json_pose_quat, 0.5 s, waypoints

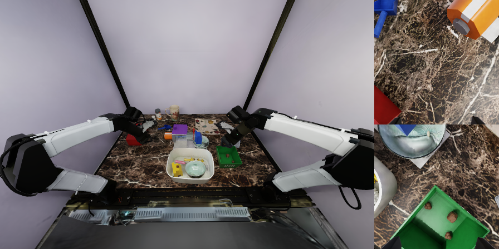R 228 -220 166, 27 21 -94, 63 -78 0, 72. L 288 260 147, 39 -28 -88, -76 -63 -14, 65. Camera -170 14 643, 76 -1 -65, -1 -100 0
{"right": {"position": [0.228, -0.220, 0.166], "rotation": [0.057, -0.927, -0.330, -0.167], "gripper": 0.072}, "left": {"position": [0.288, 0.260, 0.147], "rotation": [0.043, 0.869, -0.428, 0.245], "gripper": 0.065}}

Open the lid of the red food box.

{"right": {"position": [0.233, -0.221, 0.186], "rotation": [0.061, -0.928, -0.314, -0.193]}, "left": {"position": [0.308, 0.299, 0.126], "rotation": [-0.177, 0.881, -0.318, 0.301], "gripper": 0.059}}
